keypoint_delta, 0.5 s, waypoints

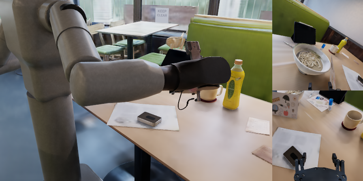R 178 357 800, -6 56 82, 100 4 4, 71. L -235 387 1285, 97 25 -6, 8 -50 -86, 45. Camera 511, 0 40 92, 100 0 0

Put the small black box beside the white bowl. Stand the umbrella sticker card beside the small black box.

R534537550437528416413522499 L480534451491441486515443447
